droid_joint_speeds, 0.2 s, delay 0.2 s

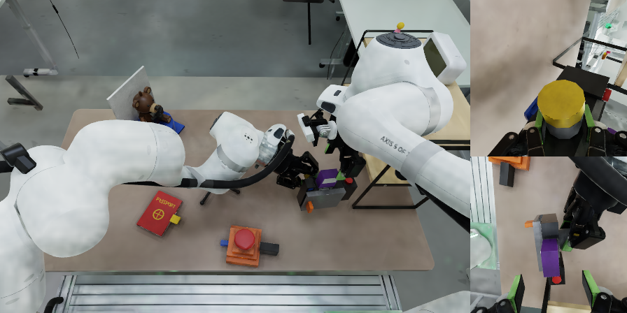R joints 23 -24 -3 -129 2 101 -78, 377 -261 243, -9 3 -100, 98 15 -9, 76. L joints -21 32 -30 -100 -69 138 10, 396 -249 106, -29 -84 -46, 15 -52 84, 47. Camera -2 3 879, 53 -2 -85, 0 -100 2

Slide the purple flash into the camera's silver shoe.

[0.01, -0.04, 0.02, -0.21, 0.00, 0.17, 0.02, 0.40, 0.00, 0.00, 0.00, 0.00, 0.00, 0.00, 0.00, 0.92]
